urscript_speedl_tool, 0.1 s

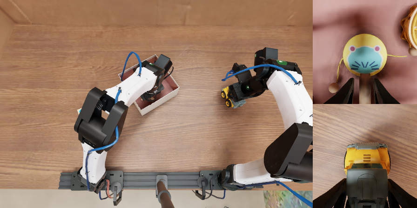R 334 686 267, -7 99 9, 95 4 31, 51. L -23 766 303, -10 99 13, 84 2 55, 25. Camera 791, 2 95 31, 100 -2 0

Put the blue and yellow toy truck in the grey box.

speedl(in_tool([0.014, -0.031, -0.010, 0.01, -0.02, -0.04]), a=5) # right
rq_move(163) # right
speedl(in_tool([0.000, 0.000, 0.000, 0.00, 0.00, 0.00]), a=5) # left
rq_move(185) # left
